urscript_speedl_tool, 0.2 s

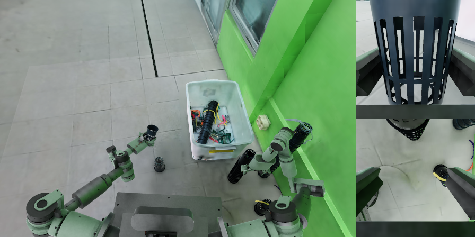R 436 1134 416, -1 100 0, 100 1 -4, 75. L -157 1368 780, 59 32 74, 78 0 -63, 66. Camera 1482, 2 83 56, 100 -3 0

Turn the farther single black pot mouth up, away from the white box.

speedl(in_tool([0.000, 0.000, 0.000, 0.00, 0.00, 0.00]), a=5) # right
rq_move(0) # right
speedl(in_tool([-0.024, 0.009, 0.001, 0.01, 0.00, 0.00]), a=5) # left
rq_move(37) # left
